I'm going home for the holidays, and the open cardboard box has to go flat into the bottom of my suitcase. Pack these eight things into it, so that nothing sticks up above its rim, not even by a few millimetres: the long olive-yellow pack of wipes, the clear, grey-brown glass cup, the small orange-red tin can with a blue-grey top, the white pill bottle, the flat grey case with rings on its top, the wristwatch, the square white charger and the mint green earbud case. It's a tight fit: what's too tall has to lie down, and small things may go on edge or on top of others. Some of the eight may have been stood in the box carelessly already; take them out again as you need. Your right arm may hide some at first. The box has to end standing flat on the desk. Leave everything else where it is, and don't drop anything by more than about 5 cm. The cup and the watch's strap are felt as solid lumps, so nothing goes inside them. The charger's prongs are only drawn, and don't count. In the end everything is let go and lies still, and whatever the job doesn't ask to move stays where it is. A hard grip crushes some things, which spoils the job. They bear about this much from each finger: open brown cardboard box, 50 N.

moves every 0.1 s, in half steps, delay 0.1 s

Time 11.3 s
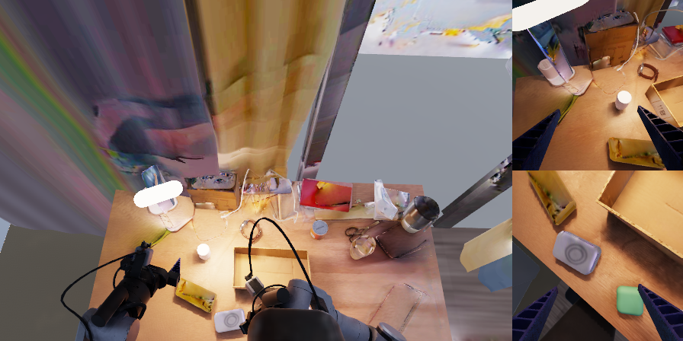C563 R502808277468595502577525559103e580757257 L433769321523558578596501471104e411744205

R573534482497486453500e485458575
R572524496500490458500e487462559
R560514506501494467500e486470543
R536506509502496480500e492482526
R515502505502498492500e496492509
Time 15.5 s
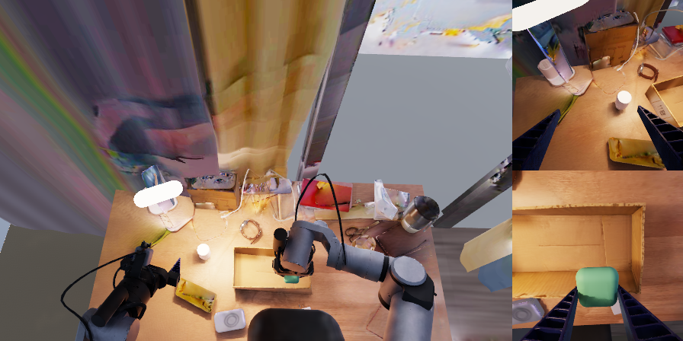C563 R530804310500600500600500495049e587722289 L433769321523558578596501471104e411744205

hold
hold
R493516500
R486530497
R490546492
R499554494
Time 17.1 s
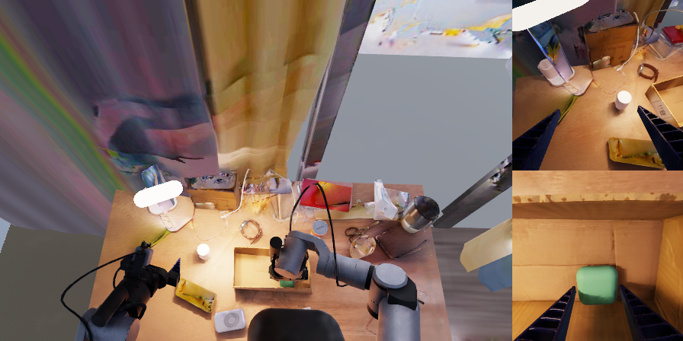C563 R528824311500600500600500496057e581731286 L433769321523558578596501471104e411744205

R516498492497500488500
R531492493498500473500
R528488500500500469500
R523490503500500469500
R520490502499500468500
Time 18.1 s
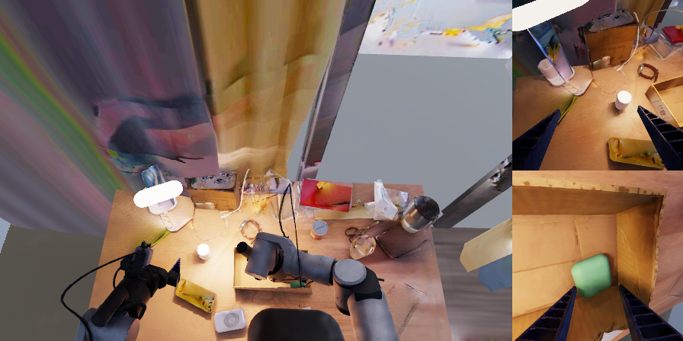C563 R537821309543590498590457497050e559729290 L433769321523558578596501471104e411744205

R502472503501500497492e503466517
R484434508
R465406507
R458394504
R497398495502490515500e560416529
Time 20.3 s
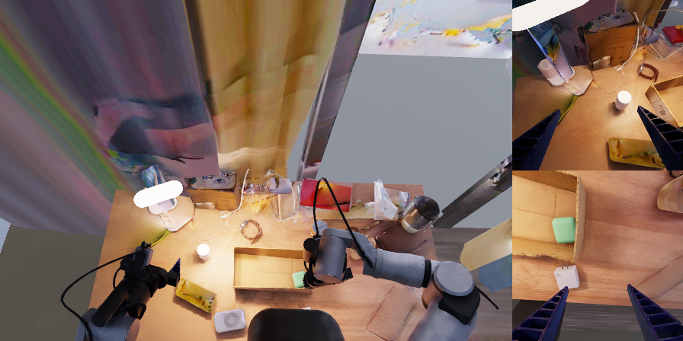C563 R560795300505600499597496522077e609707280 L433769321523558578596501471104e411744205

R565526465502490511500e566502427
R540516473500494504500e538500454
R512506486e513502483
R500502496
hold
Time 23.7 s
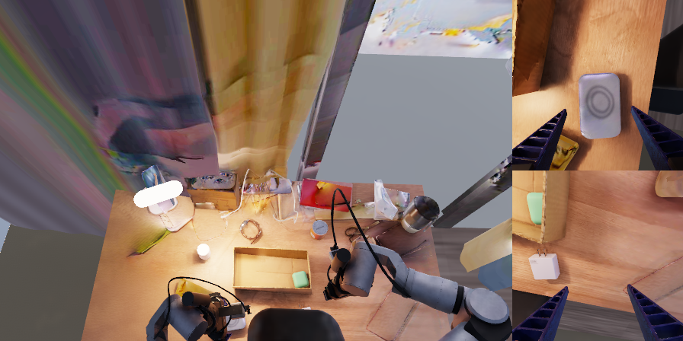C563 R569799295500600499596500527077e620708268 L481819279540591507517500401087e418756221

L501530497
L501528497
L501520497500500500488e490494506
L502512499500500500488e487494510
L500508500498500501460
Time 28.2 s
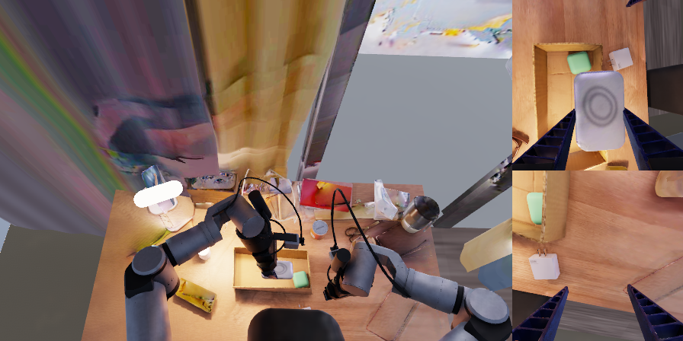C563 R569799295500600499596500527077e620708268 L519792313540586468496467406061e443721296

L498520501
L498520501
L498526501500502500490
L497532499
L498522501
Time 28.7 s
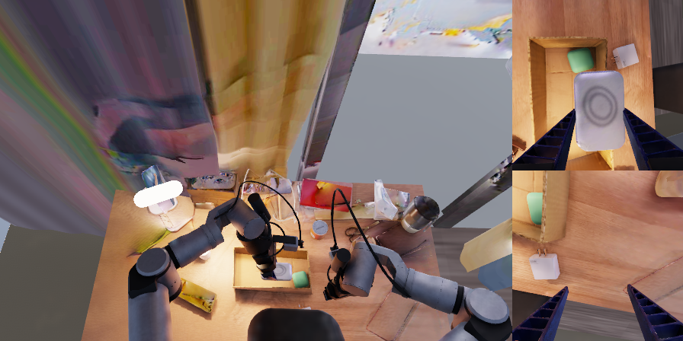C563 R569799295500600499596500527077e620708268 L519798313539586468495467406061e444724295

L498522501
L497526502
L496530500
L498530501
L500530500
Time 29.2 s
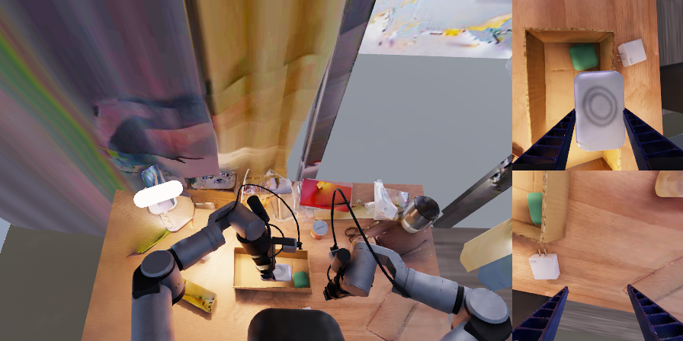C563 R569799295500600499596500527077e620708268 L518804313539586468495467406061e446727294

L497530499
L497528499
L499528498
L499530498
L497530499
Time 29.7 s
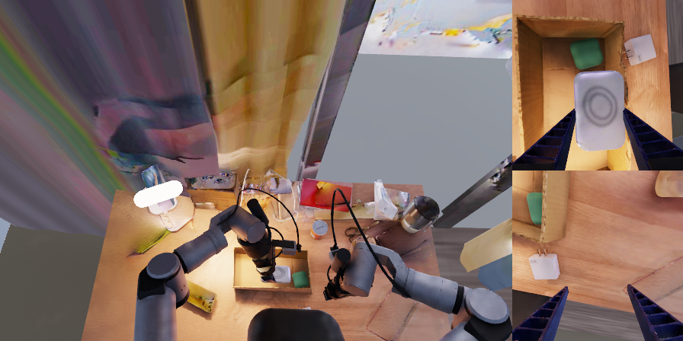C563 R569799295500600499596500527077e620708268 L519811313539586468495467406061e449730293

L497528499
L497528499
L497530499
L497530499
L499526498
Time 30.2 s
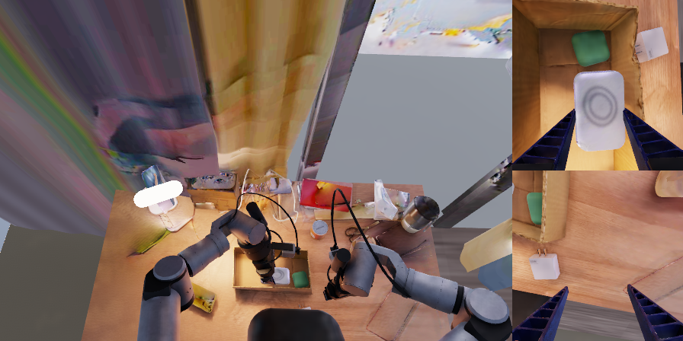C563 R569799295500600499596500527077e620708268 L518818313539586468495467406061e452733292

L497520499
L497514499
L497510499501500502514
L499506498500500500507
L501502497500500500505
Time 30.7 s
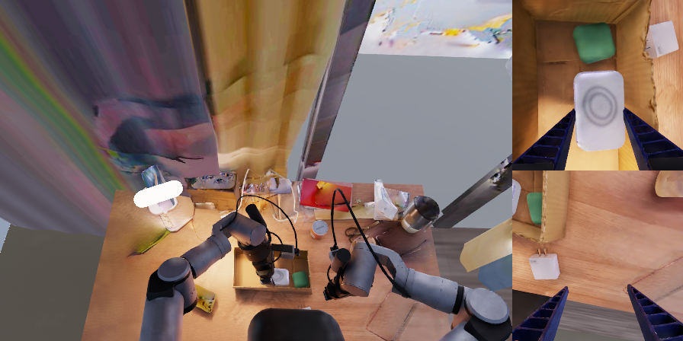C563 R569799295500600499596500527077e620708268 L518822313539586468495468405067e453734291

L501502497
L500500496500500500490
L498498489500500500490
L497466495500500500494
L500436500
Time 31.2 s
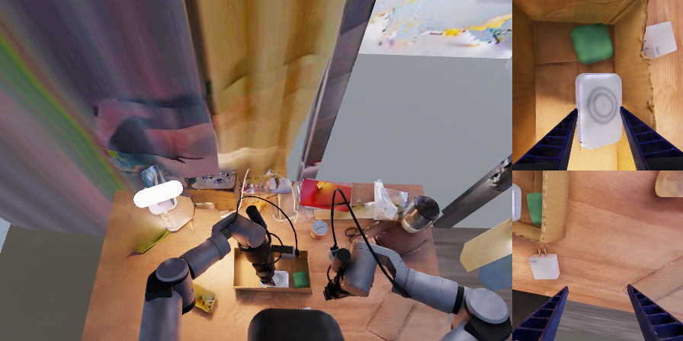C563 R569799295500600499596500527077e620708268 L518820312539586468495467406057e451733291

L501406506
L499394503500500500500
L471400499504488502500
L444410489506476506500
L434420484504474507525
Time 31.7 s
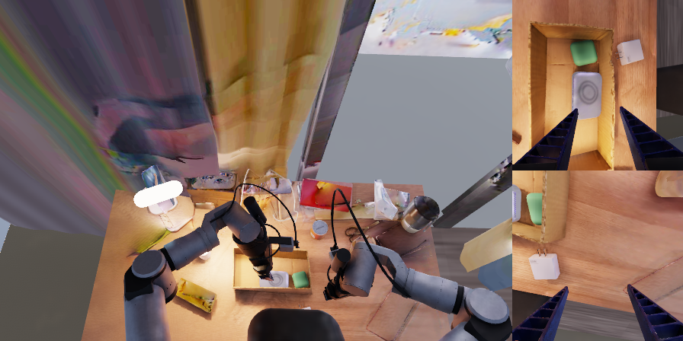C563 R569799295500600499596500527077e620708268 L511796312539588473507468405057e437723294

L442422481503476505525
L467454487502488503514
L491486494
hold
hold
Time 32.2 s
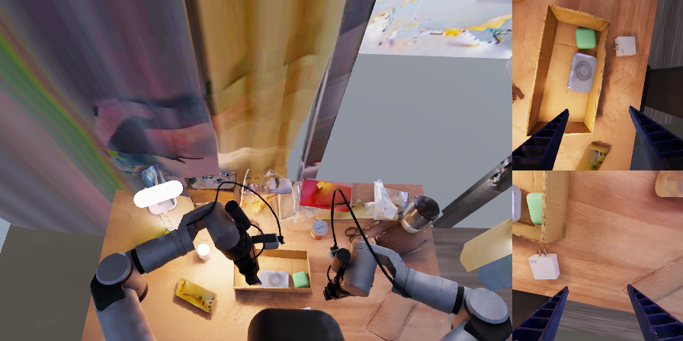C563 R569799295500600499596500527077e620708268 L504786310540589479517470406081e424717291

hold
L497500499500498500500e497500499
L496502500498494501500e495502496
L491504501497486502500e491506494
L488506500493480504500e489508490
L486510499490474503500e486512488
L481514500489468505500e482514485
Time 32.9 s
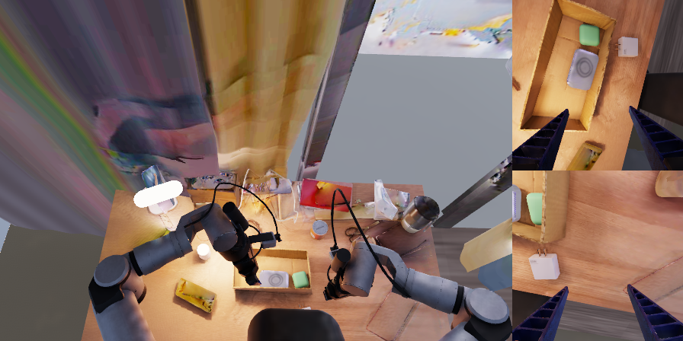C563 R569799295500600499596500527077e620708268 L502787310540589480531466411081e422719289

L477516500487464506500e480516482
L474516499485460507500e479516480
L468518498484454508500e477518477
L466520497482452509500e475518473
L463522497480450510500e476518472
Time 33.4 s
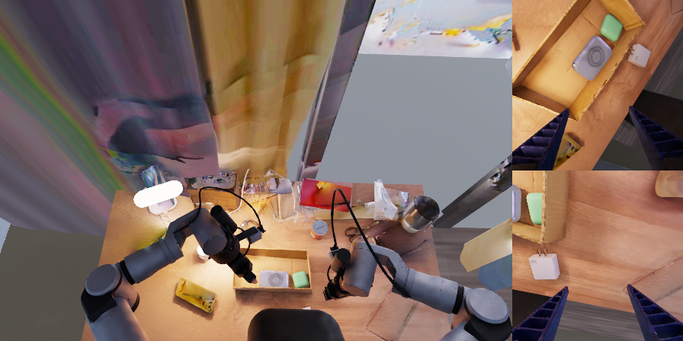C563 R569799295500600499596500527077e620708268 L495792310541589483564458436081e417723284

L460524496478446511500e475518471
L456526494478444511500e473518467
L454526493478442511500e471516464
L451526492479442512500e471514464
L450526491479442512500e473512463
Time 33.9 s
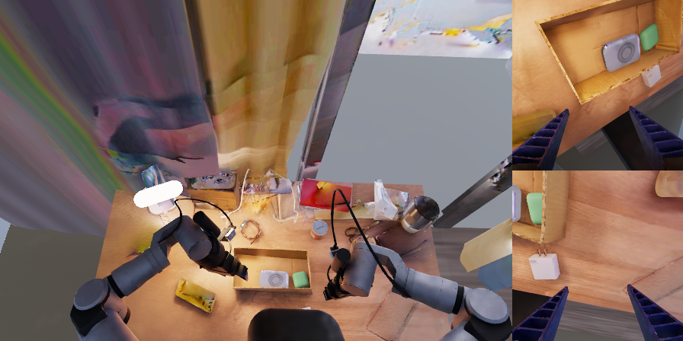C563 R569799295500600499596500527077e620708268 L484799308540591487590459486081e410727276

L449524489478440513500e474512462
L446526488478440513500e474510462
L446524488481442514500e474508462
L445524486481444514500e477506462
L447520485482446513500e478504464
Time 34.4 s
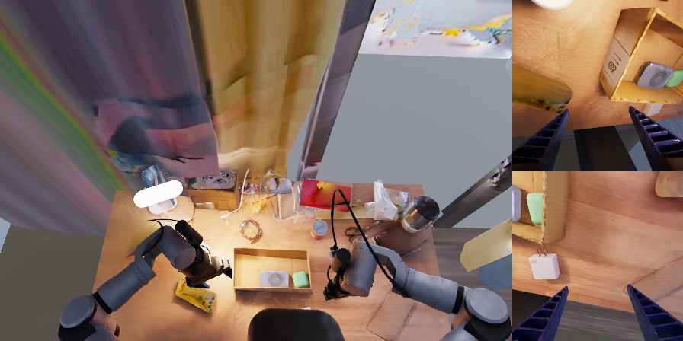C563 R569799295500600499596500527077e620708268 L471805305535593489586473542081e404729267

L446520484483448515500e478502464
L450518483485452514500e482500466
L453518484486454511500e483500468
L456516485488458512500e484498470
L458512485490462511500e486498473
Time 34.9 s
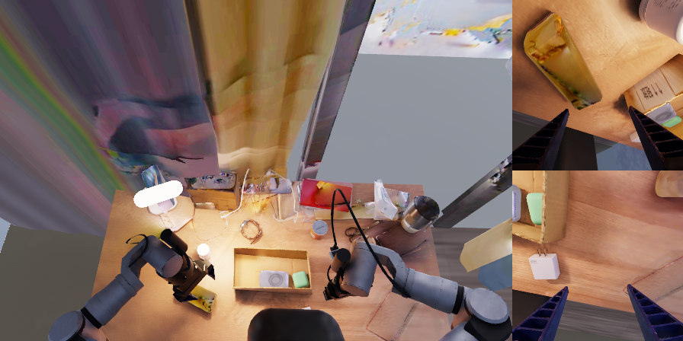C563 R569799295500600499596500527077e620708268 L459810302529595489564489576081e400730260

L464508487491468508500e488498477
L468508489491472508500e491498482
L474508492494478509500e492498486
L480506494497484507500e494496490
L488502496499490503500e495498491
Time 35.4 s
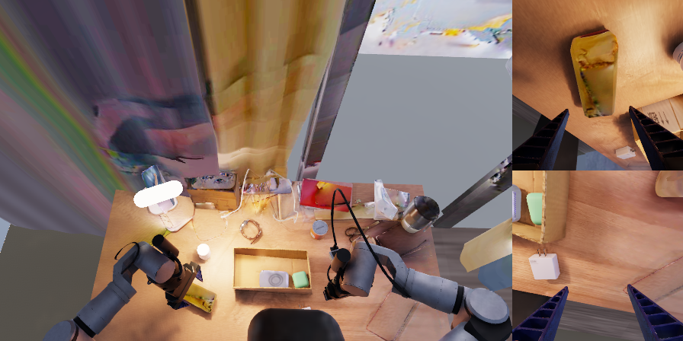C563 R569799295500600499596500527077e620708268 L451812298524597489542500591081e398730255

L496500500e498498497
hold
hold
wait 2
R486510492e492512507
R451536473499498498500e471542522
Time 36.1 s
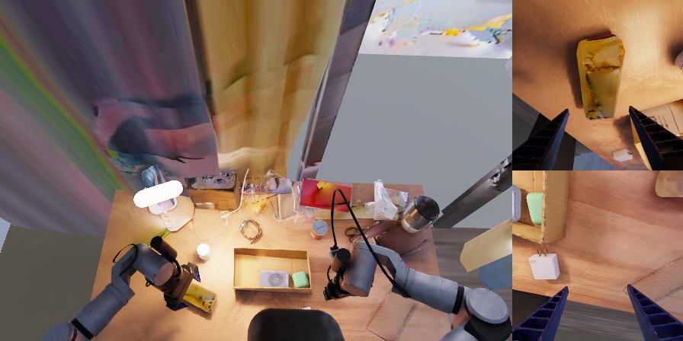C563 R568799295500600500596500527077e619710269 L450812298524597490540500592081e397729254

R411558446e445576536
R385564429e425592538
R388550430e424582529
R422530452501498502500e445554517
R469512479e477522505
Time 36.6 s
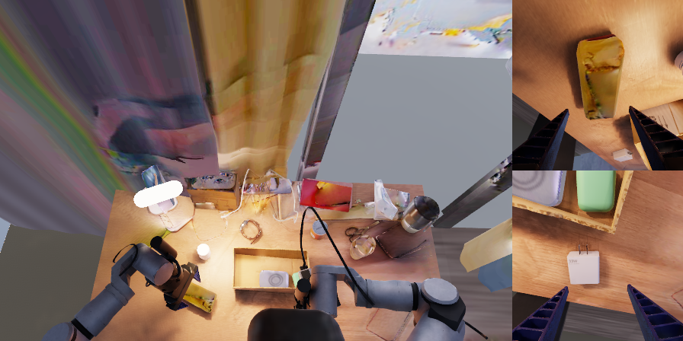C563 R543812281500600500596500528077e606726276 L450812298524597490540500592081e397729254

R497502495
hold
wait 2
R495512503500504500500
R491526505500506500500
R494538501
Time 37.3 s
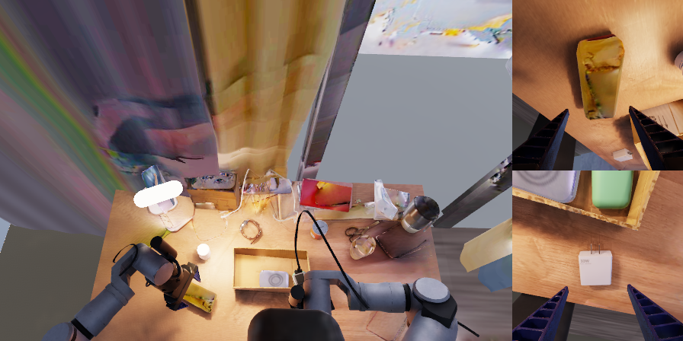C563 R542814281500600500597500526077e603729276 L450812298524597490540500592081e397729254

R500542500
R502544499
R502542499
R502530499499500498489
R502518499499500498489
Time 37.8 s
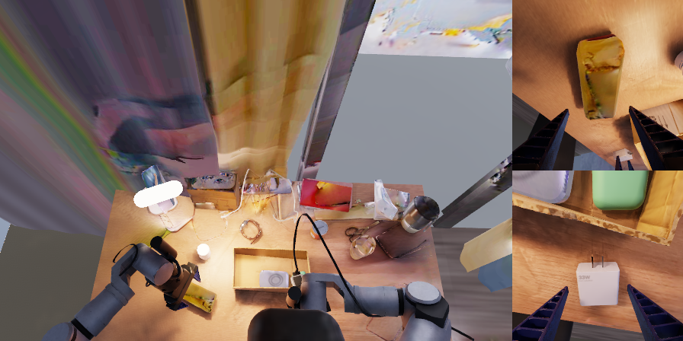C563 R541823281500600500597500526075e601733275 L450812298524597490540500592081e397729254

R500508500500500500460
R502506499500500500460
R501504502500500500460
R503504501500500500460
R503476501500502500460
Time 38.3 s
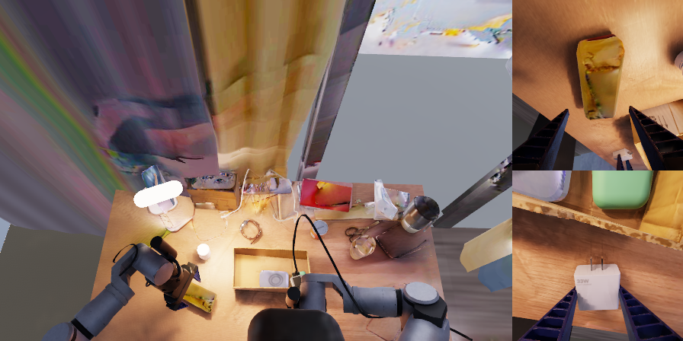C563 R541825281500600500597500526052e600733275 L450812298524597490540500592081e397729254

R502448499500502500460
R493420511
R489408521501502502490
R479410543503510501490
R472416559503514501490
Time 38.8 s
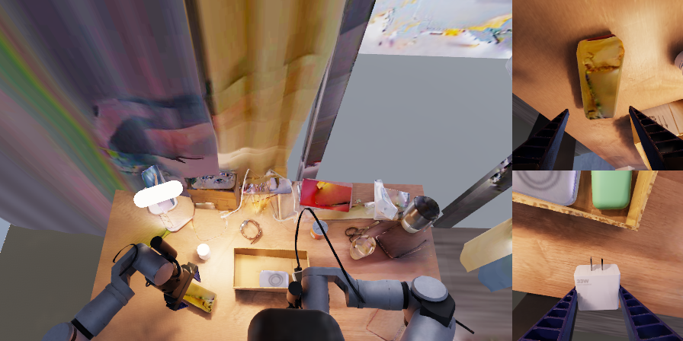C563 R540807283501600498598500521052e601727279 L450812298524597490540500592081e397729254

R469422565503516501490
R474428565503516501490
R482458539503508501490e485464525
R494486518e496476512
hold
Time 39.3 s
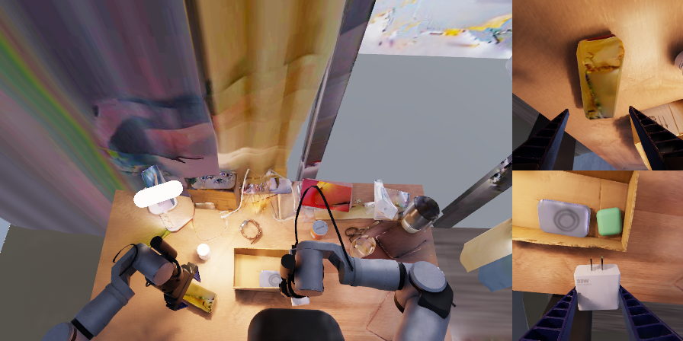C563 R535794294500600500599500512052e597719286 L450812298524597490540500592081e397729254

hold
R499498503
R499498503
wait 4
R497500507e498500501
R489504521500504500490e489502505
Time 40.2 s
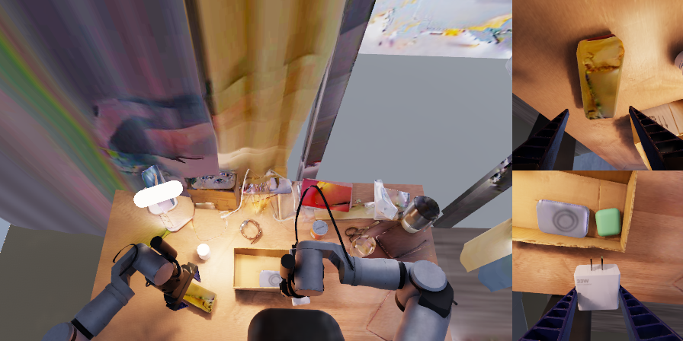C563 R535794294500600500599500512052e596719286 L450812298524597490540500592081e397729254

R477508540501506502490e476506510
R469512556501508502490e466508514
R465514570501510502490e457508517
R464516576501510502490e449508517
R466518575503512501490e447508516
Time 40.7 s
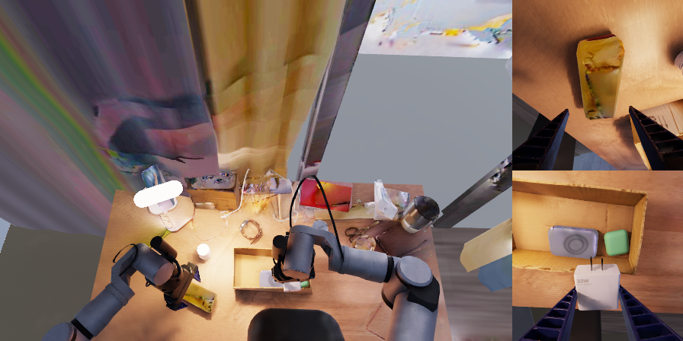C563 R528797308499600500600501506052e587720289 L450812298524597490540500592081e397729254

R467518569502512499490e444506515
R470518563500510500490e444504513
R475516555500510500490e450504509
R484514543499510498490e456504505
R488510531499506498490e465502505
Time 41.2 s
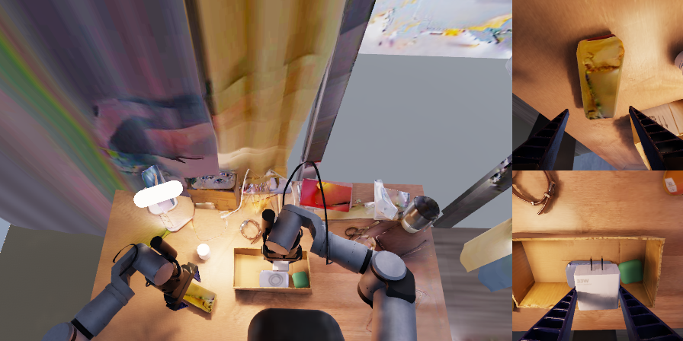C563 R521802323500600499600500497052e575721292 L450812298524597490540500592081e397729254

R494506520e480500502
R496502509e491500501
hold
hold
hold
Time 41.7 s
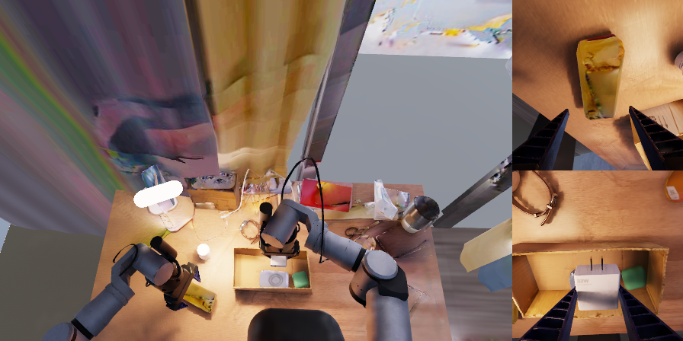C563 R520802325500600499600500496052e571722293 L450812298524597490540500592081e397729254

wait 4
R500514500
R498530501500498500490
R501546497
R504554495
R504558495
R503558493
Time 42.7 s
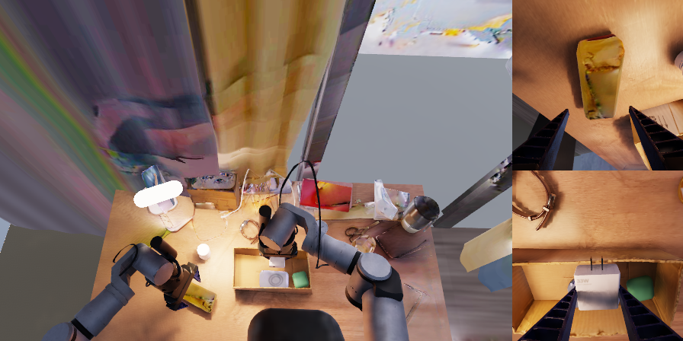C563 R519812326500600500600500497052e568726291 L450812298524597490540500592081e397729254

R503556493
R504552495
R505536497
R505522497
R502516496
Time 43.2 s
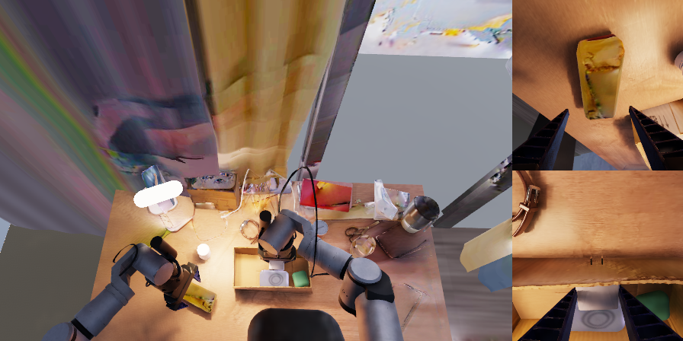C563 R519821326500600500600500496052e564730289 L450812298524597490540500592081e397729254

R504516495500500500514
R503514493500498500507
R505512492499498498505
R502504496
R502478496
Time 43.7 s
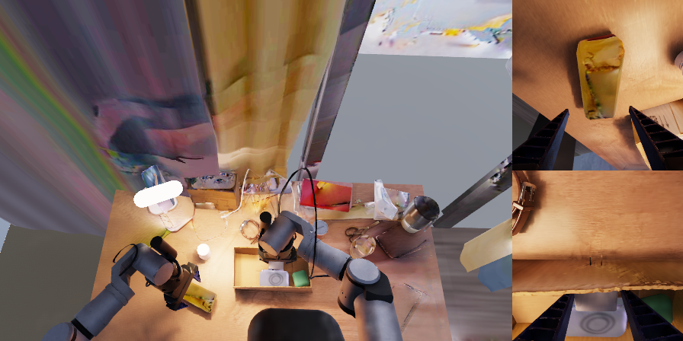C563 R519823326500600500600500497059e564730289 L450812298524597490540500592081e397729254

R503454498
R497464502
R496488500
R500500496
hold
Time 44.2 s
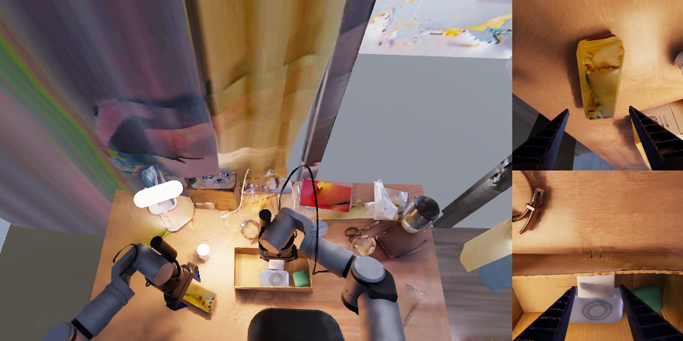C563 R520818326500600500600500497058e566728290 L450812298524597490540500592081e397729254

hold
hold
hold
R512502497499502494460 L500502500
R526502496500500488460 L502504499500502500500
R529500499501500486467 L503506501
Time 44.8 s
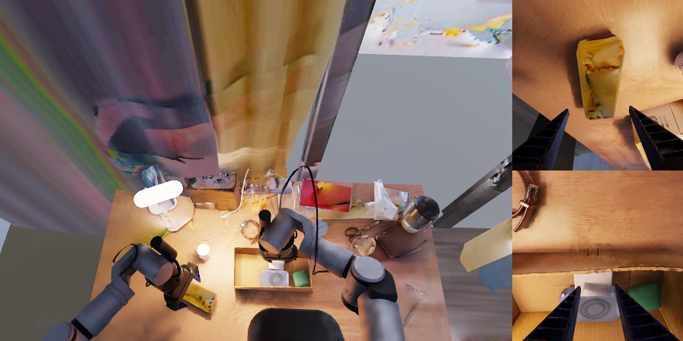C563 R522818324504600499600496497026e566728290 L450813298524597490540500591081e397729254

R523498500502500487486 L503506501
R524500502501500486495 L503506501500504500500
R528500500500498484500 L503506501
R529500501500500484500 L503506501
R525498503502500487500 L502506499
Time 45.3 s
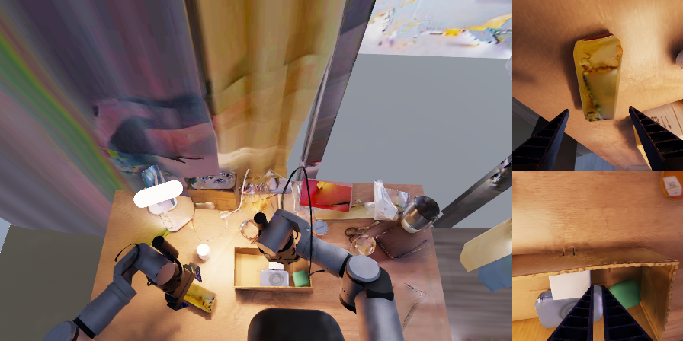C563 R528818324516599499599484497012e564727291 L451814299523597489542500591081e398730255

R524504502502500487500 L502506499500502500500
R525510499500500488500 L503506501500504500500
R525514499500500488500 L503506501
R523512500500500488500 L503506501
R520514498500500488500 L502514499
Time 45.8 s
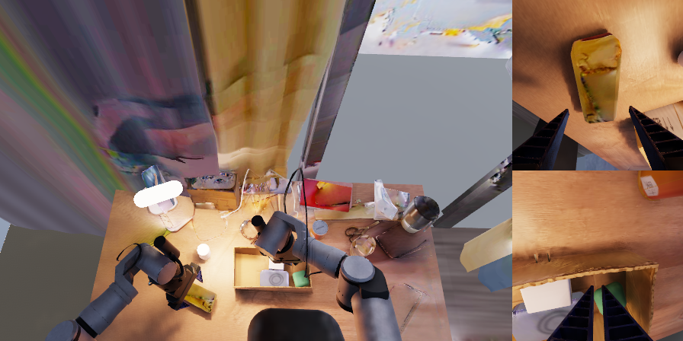C563 R535820323527596498596473497012e561728290 L451815299523597489544500590081e399731255

R521516496500500488500 L502522499
R524518497500500488500 L502528499
R520516498500500493500 L499522498
R511512491 L499522498
R506508487e508496502 L499526498
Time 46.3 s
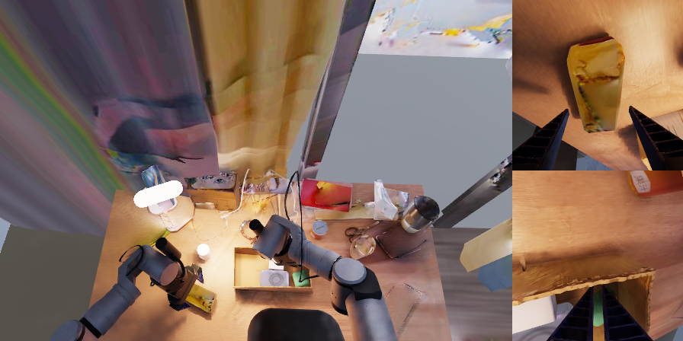C563 R539824322534594499594466496012e558729289 L451820299523597489544500590081e400734255

R502508485e507496503 L501528497
R501500490 L501522497497500499488
R498498489 L501514497497500499488
R499500487 L500508500500500500460
R500502484 L500506500500502500460
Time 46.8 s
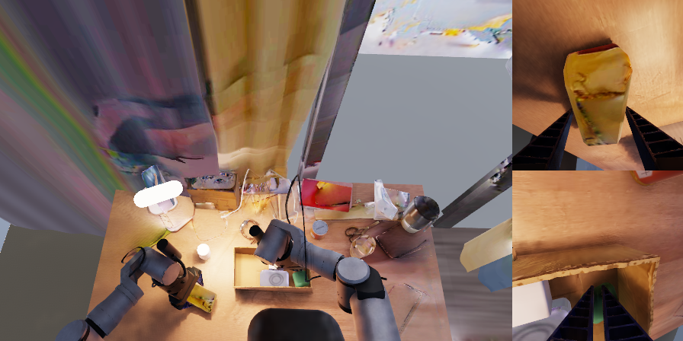C563 R539824319534594499594466496012e561729290 L451825299523597488544500590058e402736255

R499498494 L502504499500502500460
R498492504 L501502497500500500460
R491468505 L501484497500500500460
R484446505 L501464497500500500460
R475426506 L504444502500498500490
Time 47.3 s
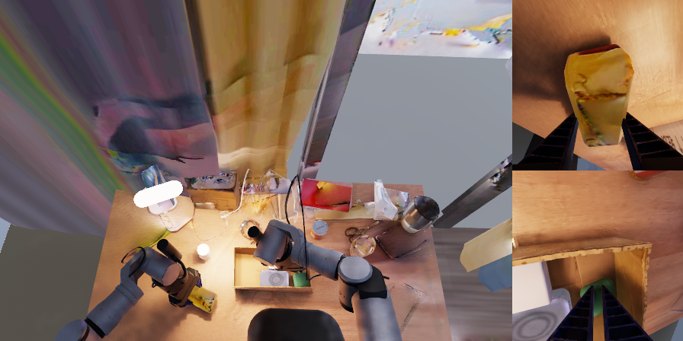C563 R538818318534594498594466496012e563725291 L452822298523597488544500590052e401734256

R473414505 L507434503
R485412507505498501500e517436525 L515432505498496501490
R501416509511498503500e537430522 L520436506495494503490
R532420511521498504500 L537434510490488503490
R550426505525500506500 L550430514487482506490
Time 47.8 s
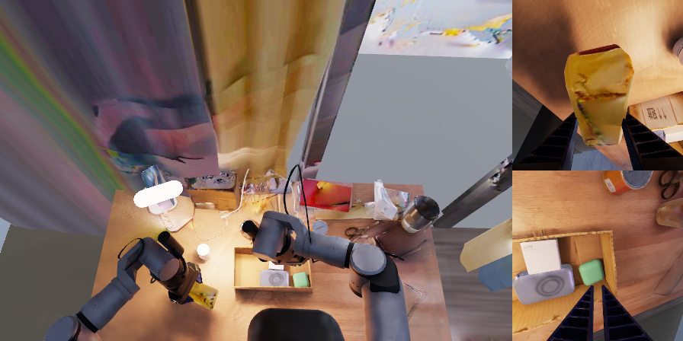C563 R538797319533594505594468493012e570712295 L456805299522596484537507593052e400729260

R554430505526500505540 L559432516489482505490
R548434506526500505540e572430491 L555436514488484503490
R525460503514498503540e537448496 L532464506494492501490
R508486502504496500540 L510490505e503488512
R497500499500498500534 Le498490504
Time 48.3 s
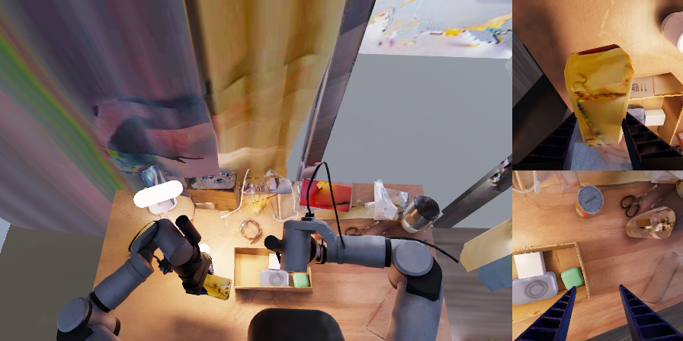C563 R548786320530593519595472487072e586701294 L466794301521595479526515595052e405728269

R497500502500500500519
R497500502500500500506
hold
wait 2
R501502502e502502499
R509506506503500498500e503506498
